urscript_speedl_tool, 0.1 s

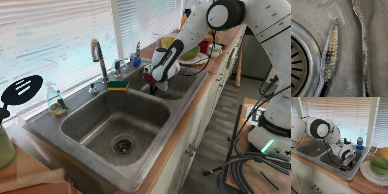R 32 619 932, -16 97 15, -71 -22 66, 11. Camera 445, -2 58 82, 100 3 0

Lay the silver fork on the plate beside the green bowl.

speedl(in_tool([0.006, -0.013, -0.010, 0.00, 0.00, 0.00]), a=5)
rq_move(255)
